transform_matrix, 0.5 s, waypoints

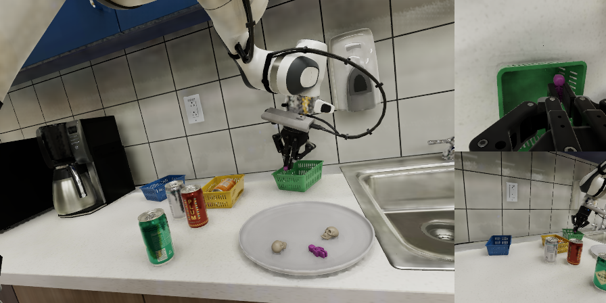R 693 -184 82, 13 33 -94, 37 86 35, 12. Camera -39 -269 287, 92 34 -17, 31 -93 -20
matrix: -0.919 0.372 0.128 0.693 0.393 0.860 0.325 -0.184 0.011 0.349 -0.937 0.082; gripper: 0.012

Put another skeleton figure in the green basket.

matrix: -0.905 0.402 0.137 0.717 0.425 0.850 0.310 -0.172 0.008 0.339 -0.941 0.025; gripper: 0.000
